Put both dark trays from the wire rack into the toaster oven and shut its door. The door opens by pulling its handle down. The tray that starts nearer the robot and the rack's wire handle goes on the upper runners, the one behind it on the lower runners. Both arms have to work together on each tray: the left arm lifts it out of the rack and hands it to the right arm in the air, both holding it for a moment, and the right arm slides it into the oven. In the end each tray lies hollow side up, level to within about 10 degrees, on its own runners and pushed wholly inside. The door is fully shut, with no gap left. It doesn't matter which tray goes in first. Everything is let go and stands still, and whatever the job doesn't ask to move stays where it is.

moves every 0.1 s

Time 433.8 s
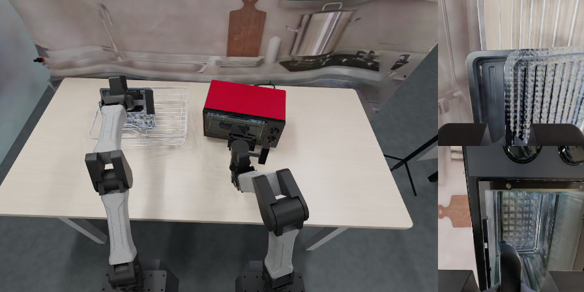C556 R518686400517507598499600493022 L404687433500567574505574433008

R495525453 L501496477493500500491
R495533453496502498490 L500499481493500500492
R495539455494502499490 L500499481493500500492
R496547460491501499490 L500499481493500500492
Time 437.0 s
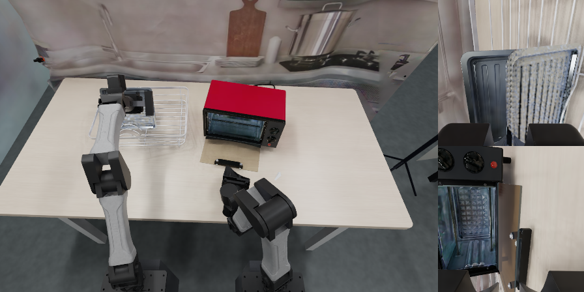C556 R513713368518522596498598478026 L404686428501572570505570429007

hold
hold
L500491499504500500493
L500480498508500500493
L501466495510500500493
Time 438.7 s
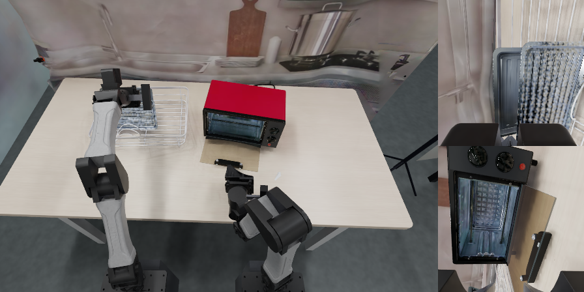C556 R515704363511515598513598484037 L405673426500565576507576435000

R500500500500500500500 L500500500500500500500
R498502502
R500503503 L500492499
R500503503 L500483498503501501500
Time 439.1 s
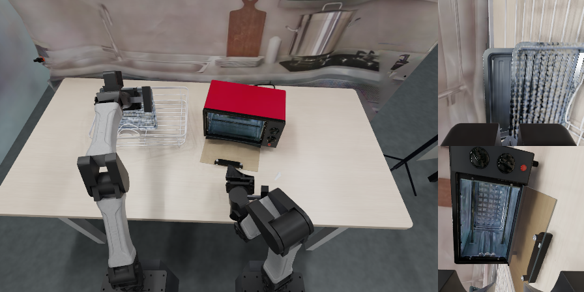C556 R516704363511515598513598484037 L405678426500567574508574433000

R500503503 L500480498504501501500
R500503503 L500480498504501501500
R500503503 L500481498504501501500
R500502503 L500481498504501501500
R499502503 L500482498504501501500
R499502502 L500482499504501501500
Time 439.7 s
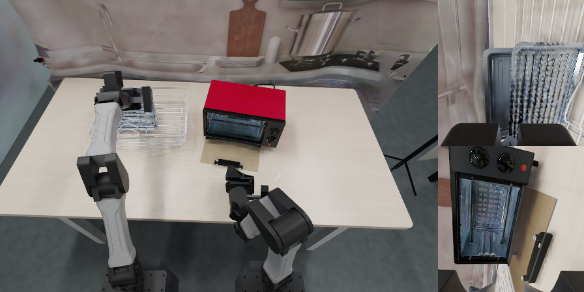C556 R515704363511515598513598484037 L405677425500567574508574433000

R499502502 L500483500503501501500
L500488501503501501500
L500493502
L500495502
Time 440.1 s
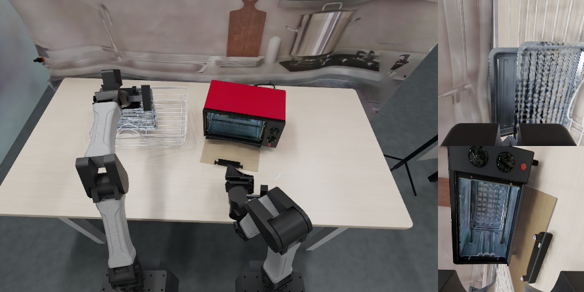C556 R515704364511515598513598484037 L405675425500566575507575434000

L500496502
L500496502
L501500504501500500515
L502504506501500501515
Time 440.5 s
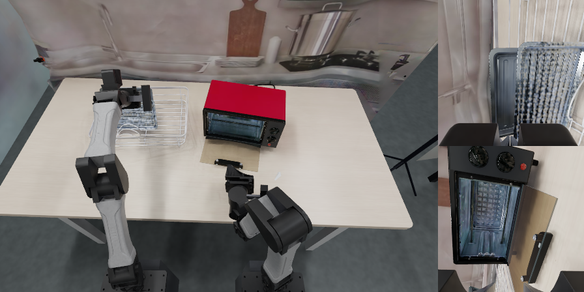C556 R515704364511515598513598484037 L405675425501566575507575434009

L502507509501500501530
L503511511501501501513
L504516513500501502524
L505522515499501502513
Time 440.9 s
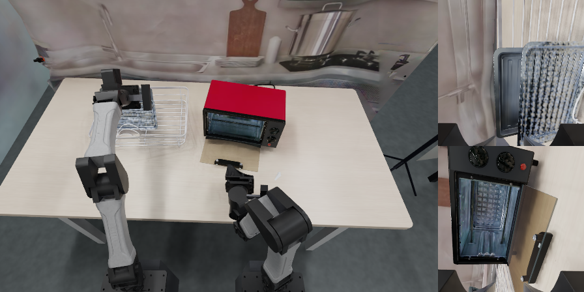C556 R515704364511515598513598484037 L405673426500564577506576436036

L504529520498501501509
L502537525
L502545526496500501500
L503552522494500500500
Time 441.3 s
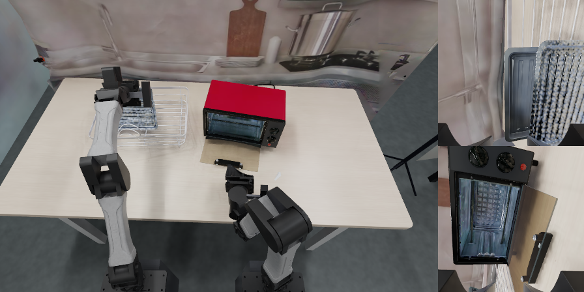C556 R515704364511515598513598484037 L404673432500561579505579439045

L504550518493500500500
L504544517494500500500
L505537512494500500500
L506537505492500500500
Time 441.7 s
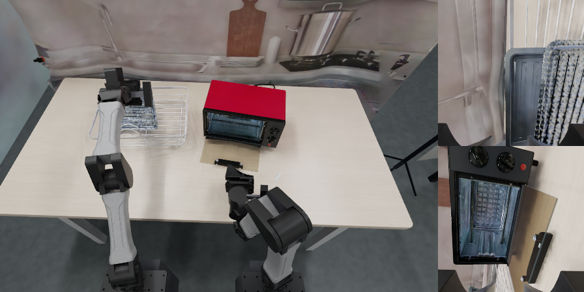C556 R515704364511515598513598484037 L403676437500559581505581441045

L507540501491500499460
L507542500490500499460
L507543501490500499468
L507543501490500499489
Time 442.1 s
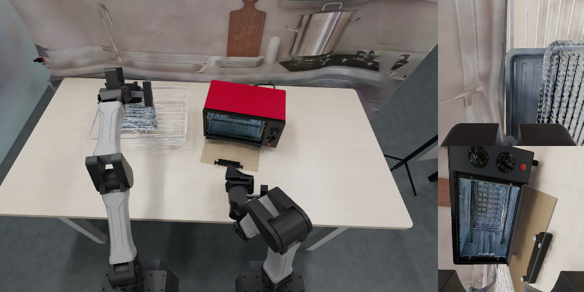C556 R515704364511515598513598484037 L403676437500559581505581441000

L506540500491500500500
L504530499493499500500
L501514498496499500500
L497504499
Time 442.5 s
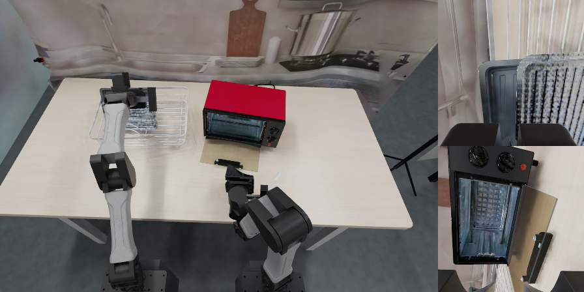C556 R515704364511515598513598484037 L406686437502565576504576435000

L496501499
L496496495499499500500
L497494490498499500500
L497494489
L499493486497499500500
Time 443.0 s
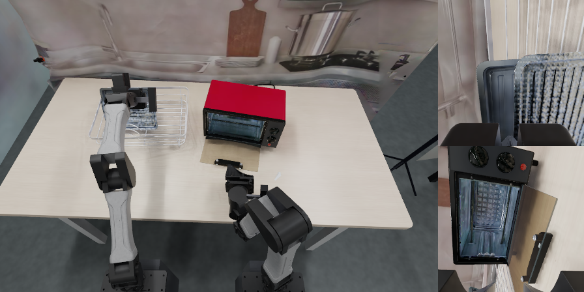C556 R515704364511515598513598484037 L406686437501565576504576435000

L499491483496499500500
L499491481495499500500
L499491482495499500500
L500491480494499500500
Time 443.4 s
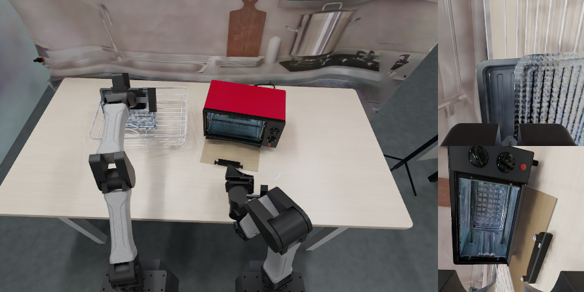C556 R515704364511515598513598484037 L406685436501566575504575434000

L500490478494499500500
L500490476493499499500
L499490476493499499500
L500491480494500499500
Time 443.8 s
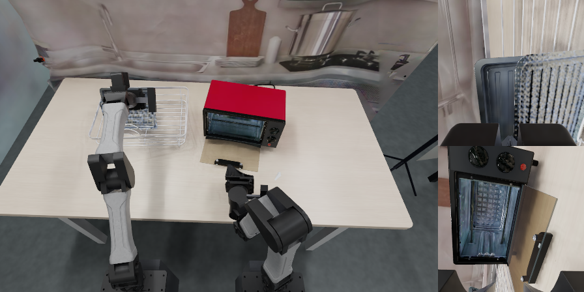C556 R515704364511515598513598484037 L406685433501568573504573432000

L501492483495500499500
L501492484496500499500
L501492485496500499500
L501492485496500499500
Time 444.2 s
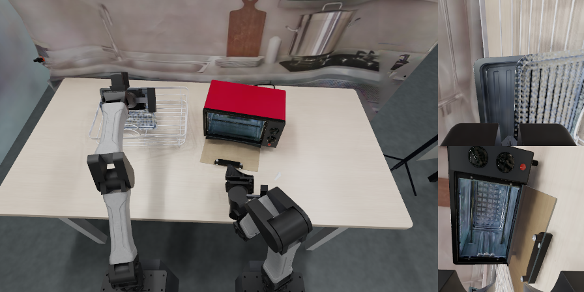C556 R515705364511515598513598484037 L406684432501569572505572431000

L501493487496500499500
L500495492
L500496497
L499496500
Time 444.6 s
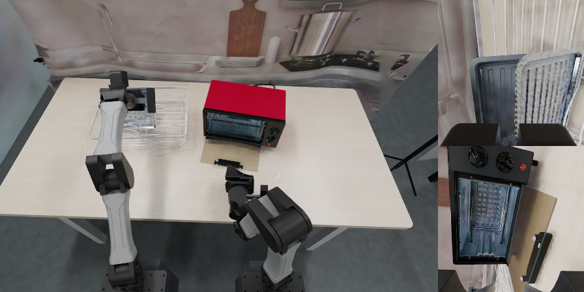C556 R515705364511515598513598484037 L407683429501572569505569428000

L499496502
L499497502
L498497502
L499496502
L498496502
L498496502
L498496502
L499497502
L499497502
L499497499
L499498496500499500500
L500498490498499500500
L500499486496499500500
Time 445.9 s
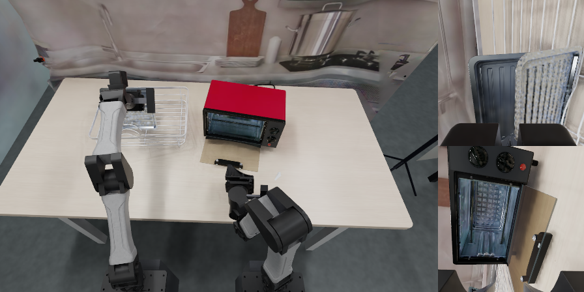C556 R515705364511515598513598484037 L406683427501573569505568427000

L502501481494499500500
L502502479493500500500
L502502483494500500500
L502503485495500500500
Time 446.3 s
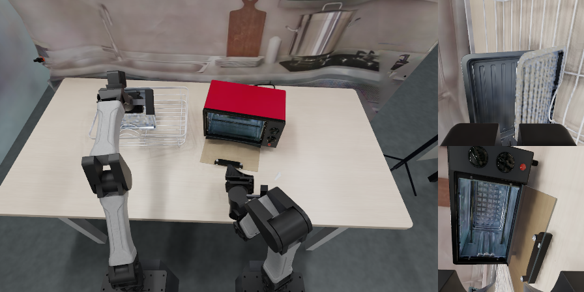C556 R515705364511515598513598484037 L407682422501576565506564424000

L502504487495500500500
L502504487495500500500
L502503490497500500500
L502502491497500500500
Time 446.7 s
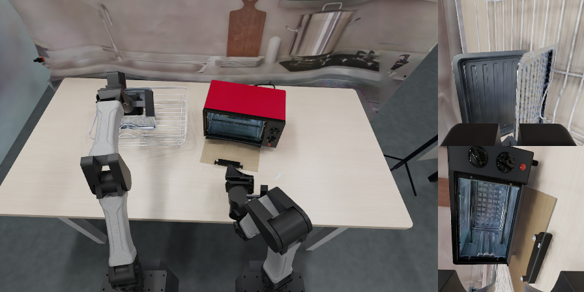C556 R515705364511515598513598484037 L407683420502579562506561421000

L502501491
L502499492
L502499492499500501500
L501498496
